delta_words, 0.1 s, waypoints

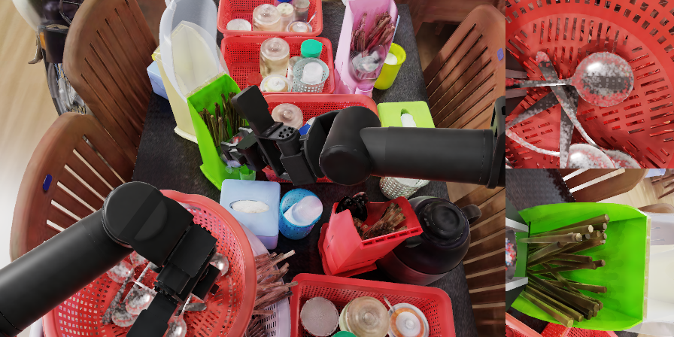R -36 695 448, -53 64 56, 72 -1 70, 45. L -101 743 160, -3 100 5, -87 -5 49, 12. Camera 880, 0 88 48, 100 0 0

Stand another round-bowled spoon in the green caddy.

R near 1 ccw 1 open 9 L right 1 near 1 tipaway 0 close 12
